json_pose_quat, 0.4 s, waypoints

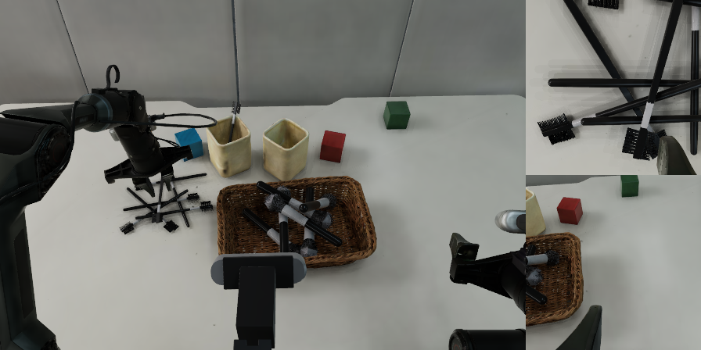R 108 -320 288, 86 -4 -51, -8 -100 -5, 101. L 395 190 86, 7 -11 -99, 26 -96 12, 26. Camera -240 -1 834, 66 -2 -75, -3 -100 0
{"right": {"position": [0.108, -0.320, 0.288], "rotation": [0.002, -0.866, 0.045, -0.497], "gripper": 0.101}, "left": {"position": [0.395, 0.190, 0.086], "rotation": [0.058, 0.989, 0.133, 0.026], "gripper": 0.026}}

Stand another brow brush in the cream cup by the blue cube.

{"left": {"position": [0.384, 0.201, 0.076], "rotation": [0.001, 0.996, 0.017, 0.085], "gripper": 0.025}}
